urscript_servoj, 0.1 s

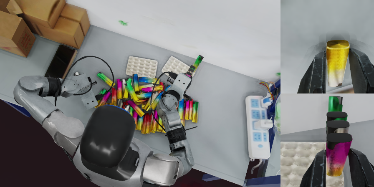R joints -24 -18 31 0 40 16 -52, 379 -134 61, 91 -23 -35, -25 -97 -1, 20. L joints -72 84 -103 -28 25 19 -55, 223 234 12, 17 18 -97, -73 68 0, 19. Camera -75 -104 1261, 27 9 -96, 33 -94 0
servoj([-0.4251, -0.3108, 0.5328, -0.0064, 0.7053, 0.2735, -0.9129]) # right
rq_move(194) # right
servoj([-1.2543, 1.4648, -1.8001, -0.4959, 0.4299, 0.3339, -0.9529]) # left
rq_move(195) # left

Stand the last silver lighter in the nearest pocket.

servoj([-0.4241, -0.3107, 0.5361, -0.0017, 0.7055, 0.2685, -0.9125]) # right
rq_move(126) # right
servoj([-1.2812, 1.4943, -1.7907, -0.5193, 0.4219, 0.3118, -0.9844]) # left
rq_move(255) # left
